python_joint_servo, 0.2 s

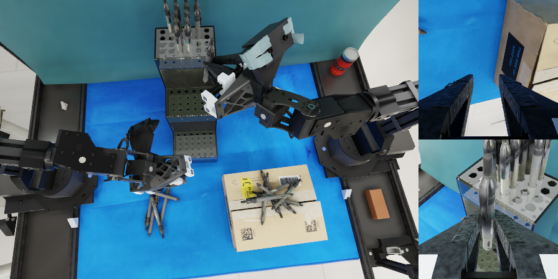R joints 8 -6 2 -72 61 82, 117 -13 403, 75 61 -27, 61 -79 -8, 8. L joints -10 -9 26 -1 48 -107, -69 88 188, -8 -41 -91, 14 -90 40, 22. Camera -146 18 779, 29 -3 -96, -11 -99 0
right.servo_j([0.137, -0.110, 0.041, -1.255, 1.067, 1.435])
right.gripper.move(0.008)
left.servo_j([-0.179, -0.160, 0.449, -0.012, 0.840, -1.865])
left.gripper.move(0.022)

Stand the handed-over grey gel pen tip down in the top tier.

right.servo_j([0.087, -0.119, -0.005, -1.182, 1.039, 1.326])
right.gripper.move(0.000)
left.servo_j([-0.195, -0.130, 0.487, -0.011, 0.872, -2.052])
left.gripper.move(0.023)
